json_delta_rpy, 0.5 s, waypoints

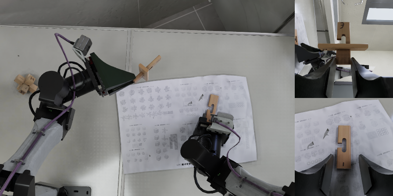R 260 -155 28, 91 -18 -39, -18 -98 2, 48. L 332 94 234, 45 -89 -1, 2 0 100, 27. Camera 146 42 1028, 17 1 -99, 4 -100 0

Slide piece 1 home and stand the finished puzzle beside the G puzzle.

{"right": {"position": {"x": 1.9, "y": 2.2, "z": -1.7}, "rotation": {"roll": 0.8, "pitch": -0.2, "yaw": -0.8}}, "left": {"position": {"x": 0.0, "y": 0.0, "z": -0.4}, "rotation": {"roll": 0.0, "pitch": 0.1, "yaw": 0.0}, "grip": 0.00}}
